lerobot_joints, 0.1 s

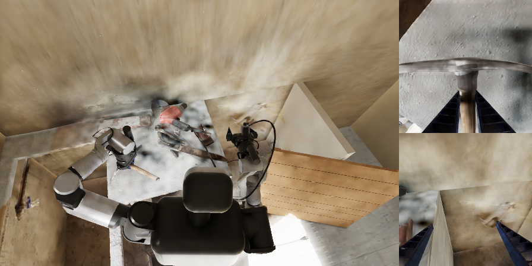R joints -25 -14 -10 -130 -16 71 -87, 540 -230 139, 96 12 -23, 12 -99 0, 103. L joints 93 122 103 -110 100 82 -9, 339 364 50, 6 11 -99, 89 -45 0, 24. Camera -150 15 1124, 55 -2 -83, 0 -100 3
{"right_j1.pos": -25.2, "right_j2.pos": -14.3, "right_j3.pos": -9.9, "right_j4.pos": -129.8, "right_j5.pos": -16.0, "right_j6.pos": 70.6, "right_j7.pos": -87.4, "right_grip.pos": 100, "left_j1.pos": 92.8, "left_j2.pos": 122.1, "left_j3.pos": 103.1, "left_j4.pos": -110.4, "left_j5.pos": 99.6, "left_j6.pos": 81.8, "left_j7.pos": -8.8, "left_grip.pos": 24}

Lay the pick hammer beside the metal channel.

{"right_j1.pos": -25.2, "right_j2.pos": -14.3, "right_j3.pos": -9.9, "right_j4.pos": -129.8, "right_j5.pos": -16.0, "right_j6.pos": 70.6, "right_j7.pos": -87.4, "right_grip.pos": 100, "left_j1.pos": 92.4, "left_j2.pos": 127.7, "left_j3.pos": 103.7, "left_j4.pos": -98.6, "left_j5.pos": 100.1, "left_j6.pos": 83.1, "left_j7.pos": 11.9, "left_grip.pos": 0}
